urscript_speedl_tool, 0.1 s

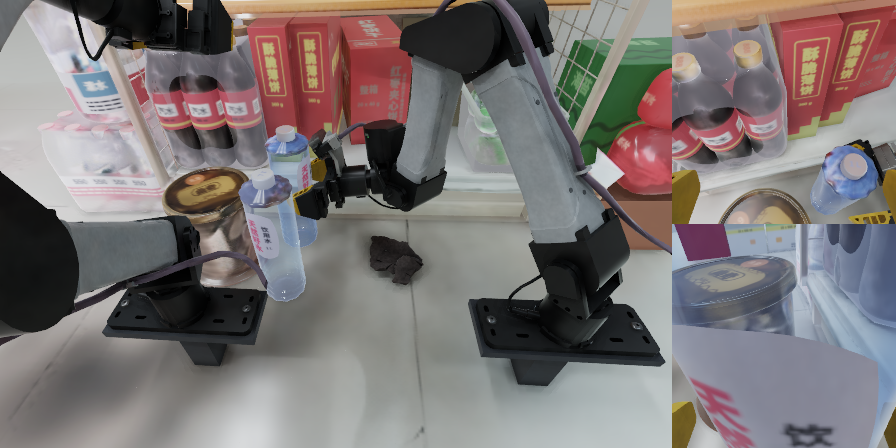R -84 386 545, -97 18 15, 17 7 98, 93. L -203 114 516, 24 50 83, 96 0 -28, 93. Camera 410, -2 67 75, 100 4 0

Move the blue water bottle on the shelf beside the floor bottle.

speedl(in_tool([0.018, 0.001, -0.104, -0.07, -0.14, 0.00]), a=5) # right
rq_move(0) # right
speedl(in_tool([0.000, 0.000, 0.000, 0.00, 0.00, 0.00]), a=5) # left
rq_move(1) # left
